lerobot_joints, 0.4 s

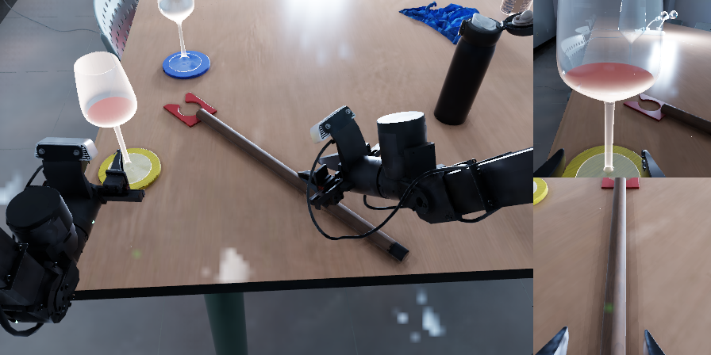R joints 19 109 56 25 -21 -10, 451 -77 69, 63 61 -48, 68 -73 -3, 45. L joints -6 110 30 81 1 1, 448 258 112, 99 -10 0, -10 -99 0, 47. Camera -58 23 598, 68 -3 -73, -4 -100 0
{"right_j1.pos": 19.4, "right_j2.pos": 109.4, "right_j3.pos": 55.6, "right_j4.pos": 25.0, "right_j5.pos": -20.8, "right_j6.pos": -10.0, "right_grip.pos": 52, "left_j1.pos": -6.2, "left_j2.pos": 109.6, "left_j3.pos": 30.5, "left_j4.pos": 80.8, "left_j5.pos": 0.8, "left_j6.pos": 0.8, "left_grip.pos": 54}

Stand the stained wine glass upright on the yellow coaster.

{"right_j1.pos": 18.3, "right_j2.pos": 103.7, "right_j3.pos": 53.3, "right_j4.pos": 21.2, "right_j5.pos": -22.0, "right_j6.pos": -10.4, "right_grip.pos": 52, "left_j1.pos": -6.3, "left_j2.pos": 100.7, "left_j3.pos": 24.0, "left_j4.pos": 78.7, "left_j5.pos": 0.5, "left_j6.pos": 0.9, "left_grip.pos": 55}
